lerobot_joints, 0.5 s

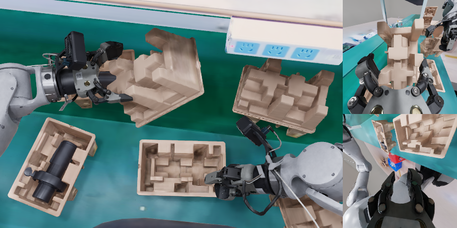R joints 32 -31 -45 -120 73 16 30, 300 -73 257, -6 74 -67, -15 -67 -72, 32. L joints 51 -48 -57 -77 45 -57 5, 503 136 318, 32 -95 -4, -95 -32 0, 109. Camera 186 2 1042, 31 4 -95, 12 -99 0
{"right_j1.pos": 31.6, "right_j2.pos": -31.2, "right_j3.pos": -44.5, "right_j4.pos": -120.5, "right_j5.pos": 73.5, "right_j6.pos": 16.1, "right_j7.pos": 30.2, "right_grip.pos": 26, "left_j1.pos": 51.1, "left_j2.pos": -48.4, "left_j3.pos": -56.9, "left_j4.pos": -77.3, "left_j5.pos": 45.5, "left_j6.pos": -57.1, "left_j7.pos": 4.7, "left_grip.pos": 91}

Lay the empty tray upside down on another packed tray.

{"right_j1.pos": 33.5, "right_j2.pos": -40.3, "right_j3.pos": -44.9, "right_j4.pos": -118.3, "right_j5.pos": 70.2, "right_j6.pos": 25.6, "right_j7.pos": 26.6, "right_grip.pos": 26, "left_j1.pos": 27.9, "left_j2.pos": -42.4, "left_j3.pos": -28.2, "left_j4.pos": -64.0, "left_j5.pos": 48.8, "left_j6.pos": -57.3, "left_j7.pos": 14.3, "left_grip.pos": 85}
